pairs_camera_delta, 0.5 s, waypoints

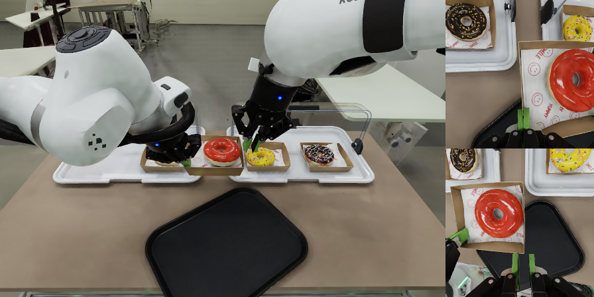R 62 -8 554, -24 72 65, 97 17 18, 16. L -88 33 595, 25 49 84, 96 -23 -16, 2. Camera 566, 1 -78 -62

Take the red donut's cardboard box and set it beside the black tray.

R: position x=-13 y=+47 z=+41 rotation rx=-0.2 ry=-0.4 rz=+1.5 | L: position x=+0 y=+0 z=+0 rotation rx=+0.0 ry=-0.1 rz=+0.0 grip=-2
